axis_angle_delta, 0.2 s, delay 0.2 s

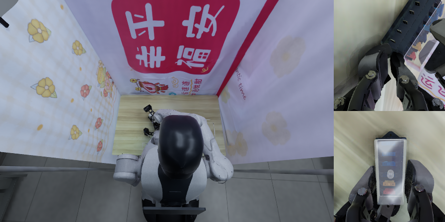R 448 172 48, 29 37 -88, 67 -74 -9, 41. L 402 139 13, 76 16 -63, 62 12 78, 0. Camera -7 28 1303, 38 1 -92, 1 -100 -1

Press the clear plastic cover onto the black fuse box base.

right position: -0.1 0.1 -0.5; rotation: 0.18 -0.45 0.88 0.2; gripper: 1.8
left position: -0.4 0.0 -0.6; rotation: 0.34 0.87 -0.36 1.1
